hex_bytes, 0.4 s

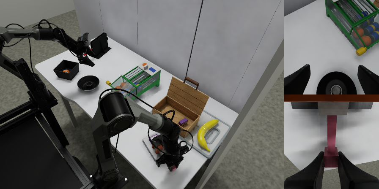R 130 794 343, 11 98 -19, 88 -1 47, 20. L -269 645 875, 64 77 9, 14 0 -99, 80. Camera 836, 0 73 69, 100 0 0

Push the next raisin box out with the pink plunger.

8067EE7F88087EC80EDE3800800800800800800331
